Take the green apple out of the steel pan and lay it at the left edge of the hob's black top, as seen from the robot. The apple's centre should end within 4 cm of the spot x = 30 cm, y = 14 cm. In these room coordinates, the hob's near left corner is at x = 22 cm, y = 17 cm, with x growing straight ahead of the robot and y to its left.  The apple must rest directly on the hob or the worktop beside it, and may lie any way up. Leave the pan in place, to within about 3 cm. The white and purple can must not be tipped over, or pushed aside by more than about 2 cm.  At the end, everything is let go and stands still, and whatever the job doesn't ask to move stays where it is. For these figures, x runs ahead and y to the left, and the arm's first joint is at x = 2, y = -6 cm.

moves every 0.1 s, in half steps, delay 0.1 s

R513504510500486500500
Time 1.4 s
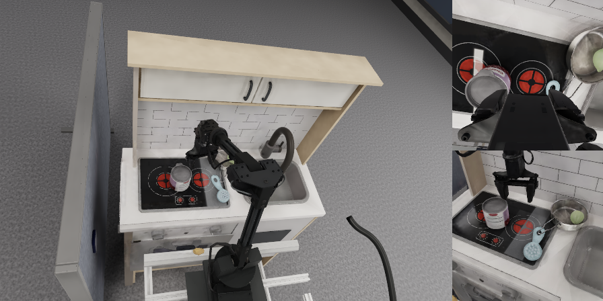C550 R528688386507600501408507462052

R529506525500472500500
R551512542499458502500
R576518555498452503500
R591524559498450503500
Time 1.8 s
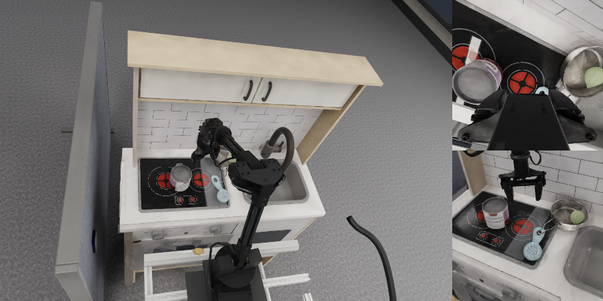C550 R533689390506600501422505438052

R592524560498444503500
R584522554498442503500
R576522545498444503500
R560522536499448502500
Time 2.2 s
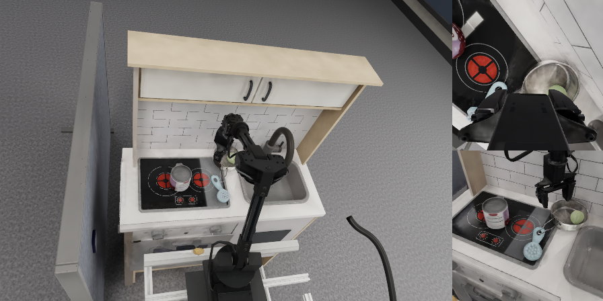C550 R547692401502600502458502409052

R553520530499450502500
R537520521498458503500
R527518513496468502500
R518512506497484500500
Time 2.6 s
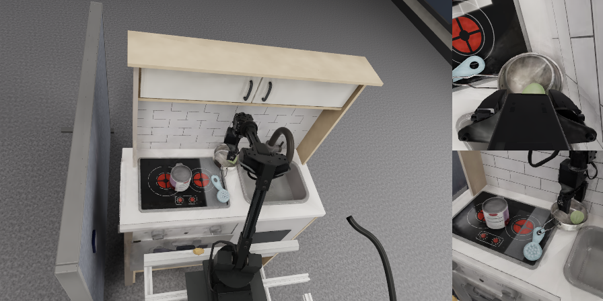C550 R554695407500600502493502400052

R512506501
R509502502
R510502503
R509502502
R509502502
R507502500
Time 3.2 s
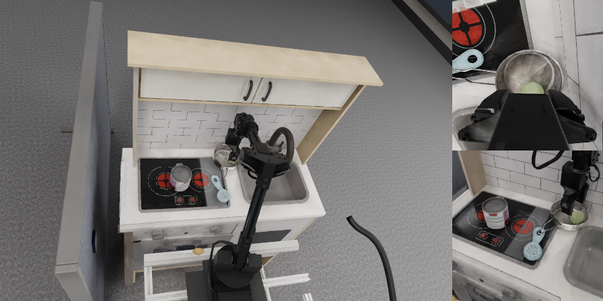C550 R555696407500600501497501400052

R504502501
hold
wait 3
R503516500
R506536499
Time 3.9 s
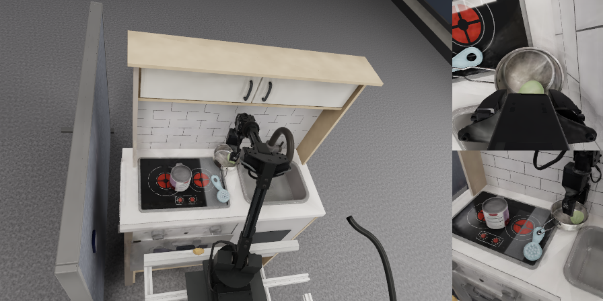C550 R555697407500600500497500400052

R507544498
R504546498
R498532503
R497522508
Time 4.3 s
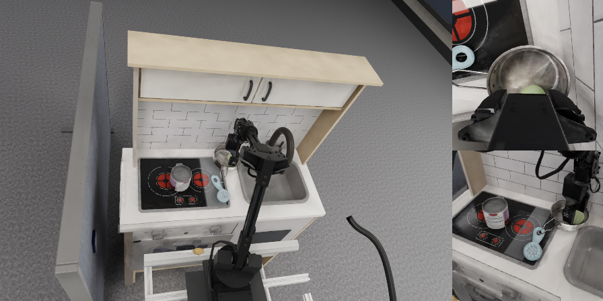C550 R556704407500600499497499400052

R497510508
R496504505
R498500503
hold
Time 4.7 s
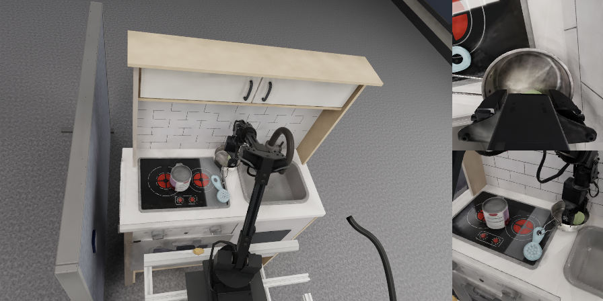C550 R556706407499600498497498400052

hold
hold
hold
hold
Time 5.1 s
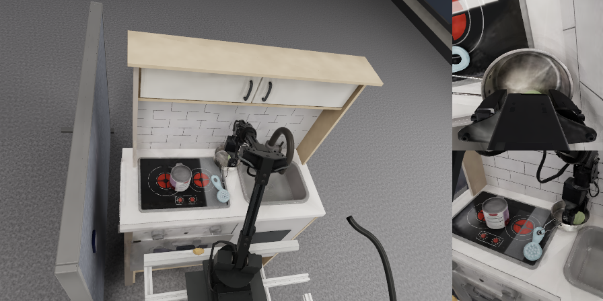C550 R556706407500600499497499400052

R500500500500500500460
R497500500500500500460
R498500499500500500460
R500500500500500500462
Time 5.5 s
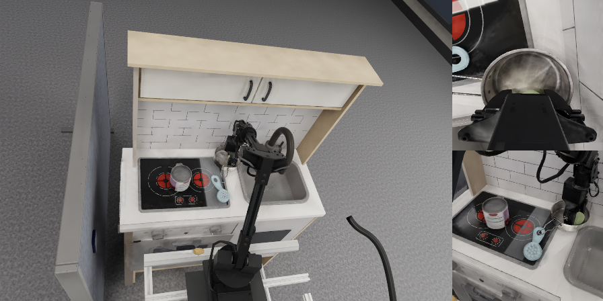C550 R556706408500600499497499400039

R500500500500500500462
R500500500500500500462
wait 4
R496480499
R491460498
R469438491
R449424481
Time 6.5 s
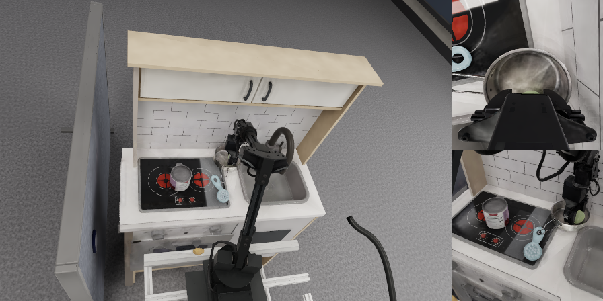C550 R556703407500600499496499400039

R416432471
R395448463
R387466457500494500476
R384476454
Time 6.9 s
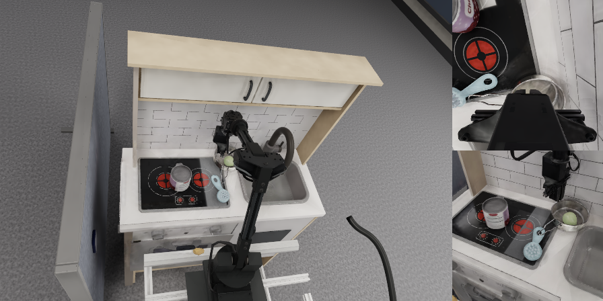C550 R541692403500600501495501400002

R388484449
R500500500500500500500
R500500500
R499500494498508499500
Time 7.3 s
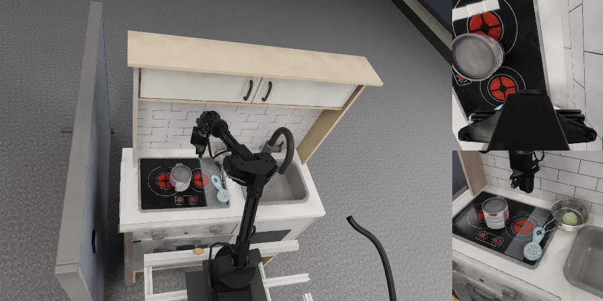C550 R528689397499600501497501400000

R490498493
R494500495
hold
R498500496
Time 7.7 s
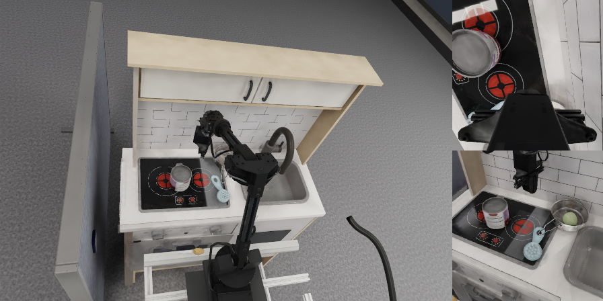C550 R528689398499600501495501400000

R518504503498510499540
R537510508499520502540
R568516519499532502536
R595518530497542500516
R599520532498548499505
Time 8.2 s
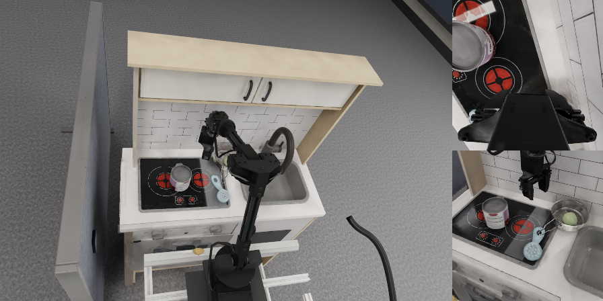C550 R535691399500600500482500402043

R591520529500550500500
R573520520499546502500
R562518517500544500500
R543518513500536500500
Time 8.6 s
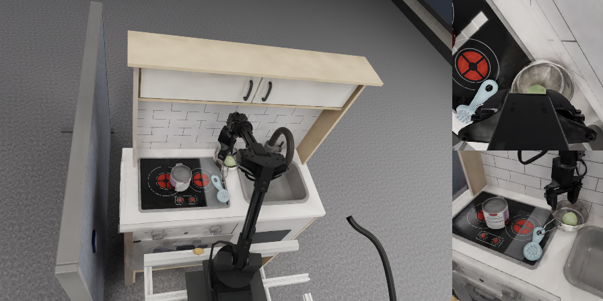C550 R550694403500600499452499412046

R527518508500530500500
R515510507502516501500
R509504504
R508500503
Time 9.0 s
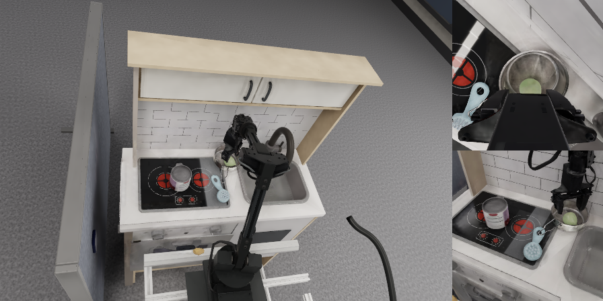C550 R553697404500600498439498421046

R506500505
R505500504
R503500502
hold
hold
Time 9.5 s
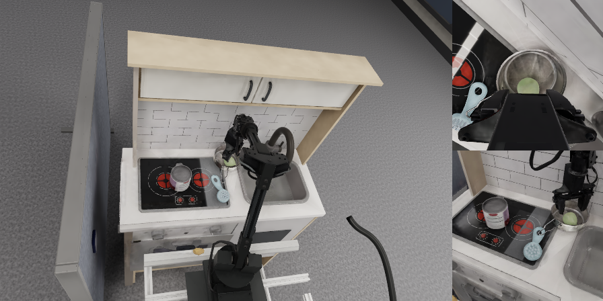C550 R554697405499600499438499421046

hold
R503516500
R508532499
R506540495
R504540491
R500532493
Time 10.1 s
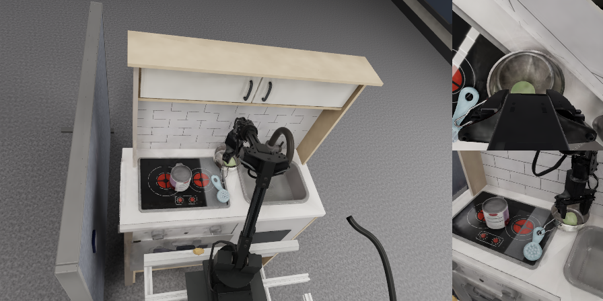C550 R555702406499600501437500422046

R499524494
R500514497
R498506496
R500502497
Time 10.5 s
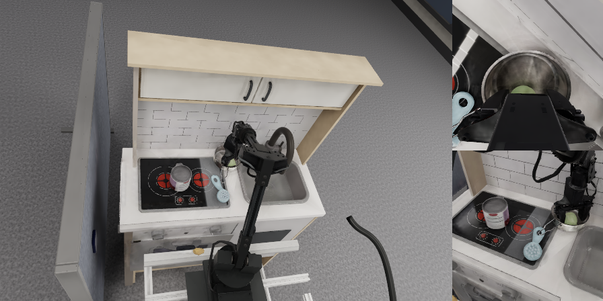C550 R555705406499600500437500422046

hold
hold
R500502497498500499460
R500502497498500499460
R498502496498500499468
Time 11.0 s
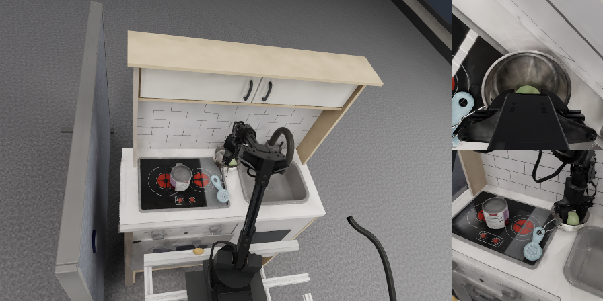C550 R555705406499600500437500422032

R500502497500500500470
R500500497500498500470
R498500499500500500470
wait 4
R498480499
R497458500
R481428498
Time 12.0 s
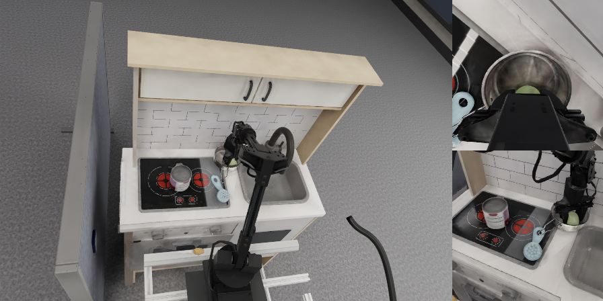C550 R555705405499600500437499422030

R470398497
R436418489
R400450476
R379478468501494498490
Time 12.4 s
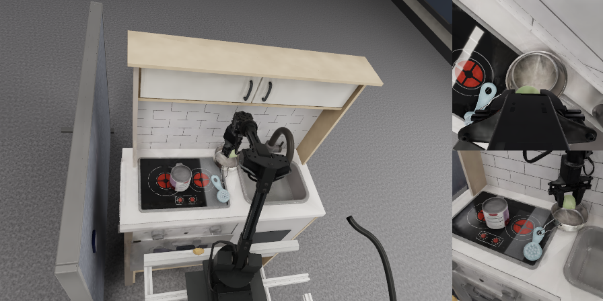C550 R549691403499600500435500424030

R374486467500492500490
R375488470502492501490
R376492468
R380492456
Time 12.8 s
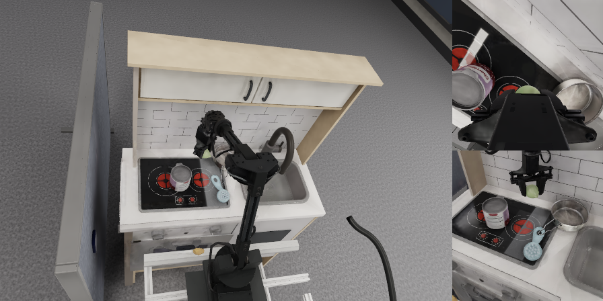C550 R527690397499600500435499424030

R382492447500494500490
R391492435
R400494424502494501490
R412504418502494501490
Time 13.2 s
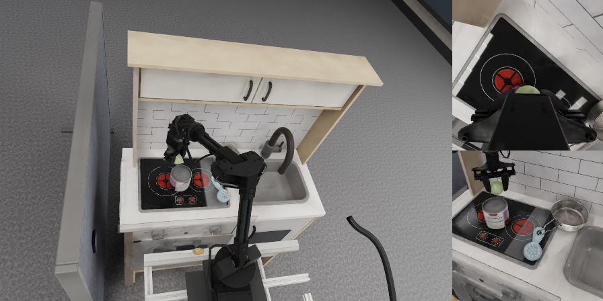C550 R507690386500600498435499424030

R422512415502494501490
R443540434502494501490
R458558453502494501490
R476560472
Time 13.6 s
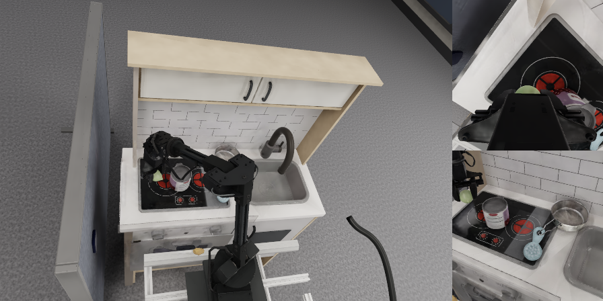C550 R495695372500600500437500423030

R486556482
R492540491
R494526495
R494512498
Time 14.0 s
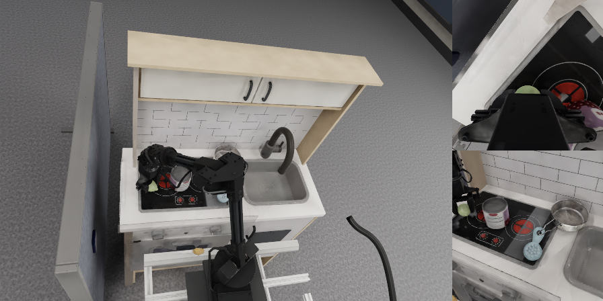C550 R493705370500600499437500422030

R494502498
R493498500
R494500498
R493498500
R493498500
R494500498
R496500499
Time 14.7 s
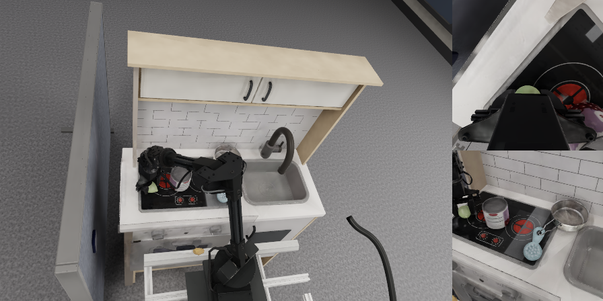C550 R493706369501600499437500422030

hold
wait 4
R500500500500500500522
R501502498500500500522
R500502500500502500519
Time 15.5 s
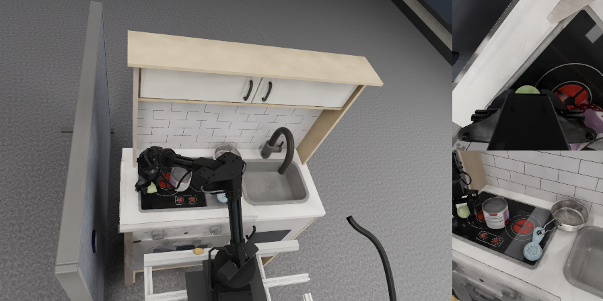C550 R493706369500600499438500422040

hold
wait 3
R500476500
R500452500
R507434498
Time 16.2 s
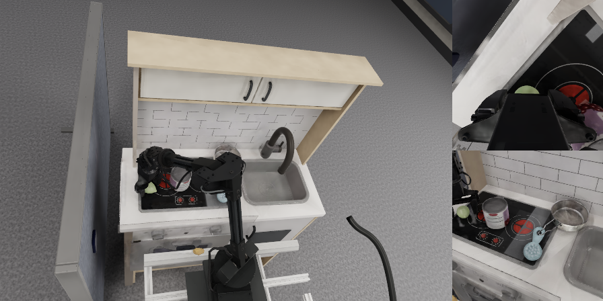C550 R493705369501600499437500422051

R510416497
R515436494
R517460491
R515480494
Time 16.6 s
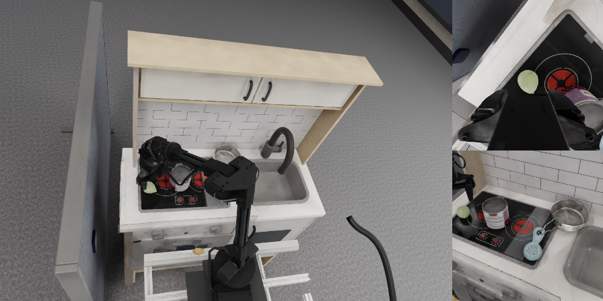C550 R494693368499600500437500422051

R510492497
R507496500
R507498500
R507498500
R506498499
R506498499
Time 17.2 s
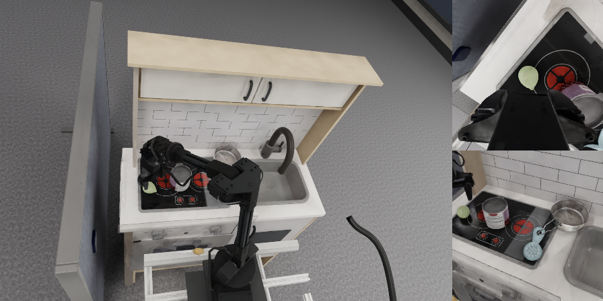C550 R495691367499600500437500422051

hold
hold
hold
hold
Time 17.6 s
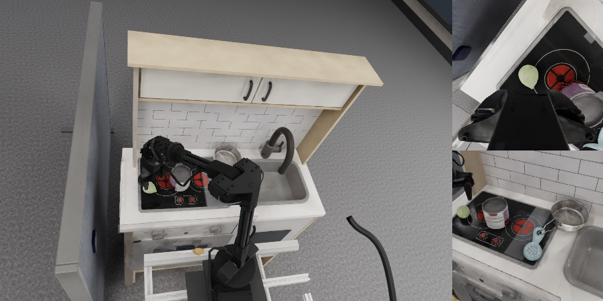C550 R495691367499600500437500422051

hold
hold
hold
hold
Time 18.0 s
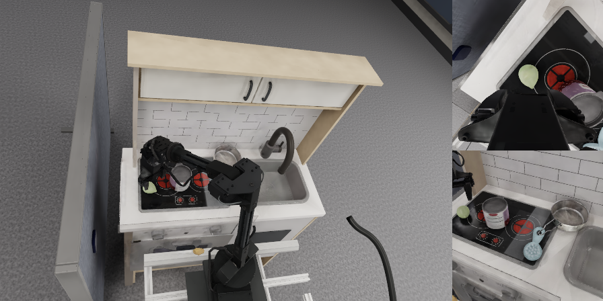C550 R495691367499600500437500422051

hold
hold
hold
hold
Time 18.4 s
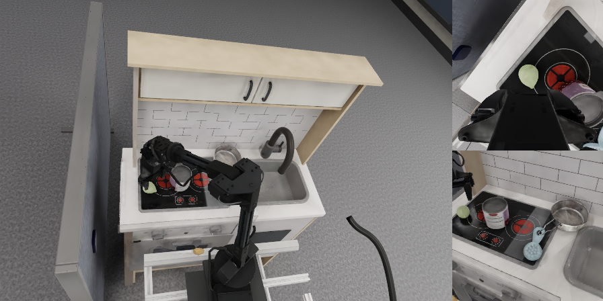C550 R495691367499600500437500422051

hold
hold
hold
hold
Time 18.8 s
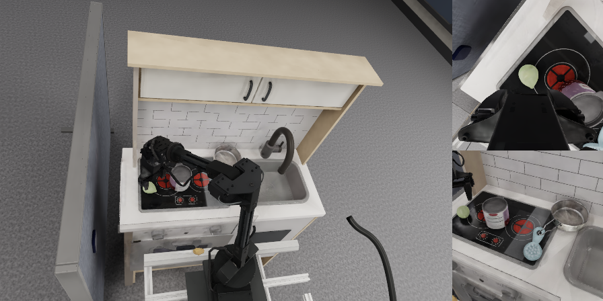C550 R495691367499600500437500422051

done
